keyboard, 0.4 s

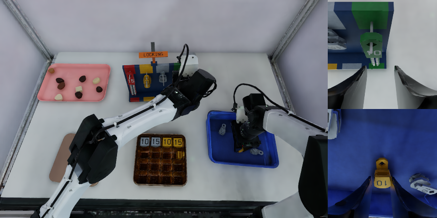R 291 716 236, -1 99 10, 100 0 8, 22. L 71 599 451, -4 43 90, 100 -2 6, 40. Camera 737, 0 87 49, 100 0 0

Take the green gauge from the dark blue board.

R> r13 w2 x22 L> a1 f2 w11
